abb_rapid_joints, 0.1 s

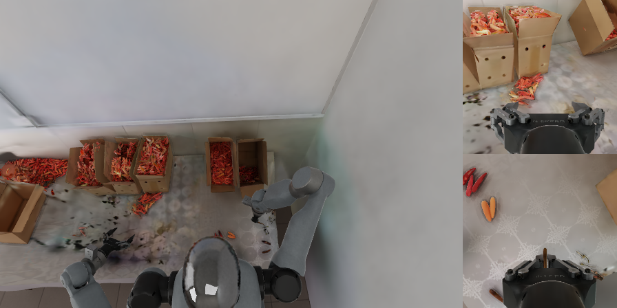R joints -132 -67 50 110 104 -29 1, 361 -210 61, 0 0 -100, 87 -49 0, 8. L joints 110 -68 -91 -113 -14 28 69, 302 467 192, 76 -31 -57, -38 -93 0, 102. Camera -84 -37 1446, 55 -4 -83, -6 -100 1
T_ROB_R: MoveAbsJ [-131.7,-67.2,49.7,109.9,103.8,-28.6,1.4], vmax, fine, tool0;
T_ROB_R: g_MoveTo 8.0;
T_ROB_L: MoveAbsJ [110.3,-67.7,-91.4,-113.4,-13.5,28.3,69.2], vmax, fine, tool0;
T_ROB_L: g_MoveTo 101.7;

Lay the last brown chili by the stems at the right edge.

T_ROB_R: MoveAbsJ [-133.6,-66.6,43.7,106.1,99.9,-23.4,-2.0], vmax, fine, tool0;
T_ROB_R: g_MoveTo 4.8;
T_ROB_L: g_MoveTo 101.8;
